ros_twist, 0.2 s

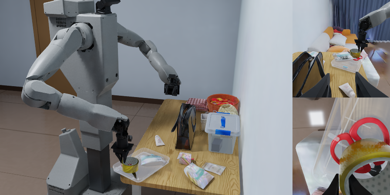R 412 -384 53, 1 0 -100, 99 15 1, 14. L 470 148 264, 16 -99 0, -99 -16 1, 35. Base. Head 0 57. Camera 1082 -1594 907, -38 86 -34, 91 41 0

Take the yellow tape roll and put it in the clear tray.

right_twist: {linear: {x: -0.008, y: 0.009, z: -0.006}, angular: {x: 0.01, y: 0.01, z: 0.01}}
right_gripper: {position: 0.034}
left_twist: {linear: {x: 0.000, y: 0.000, z: 0.000}, angular: {x: 0.00, y: 0.00, z: 0.00}}
left_gripper: {position: 0.036}
cmd_vel: {linear: {x: 0.000, y: 0.000}, angular: {z: 0.00}}
head: {pan: 0.00, tilt: 0.00}
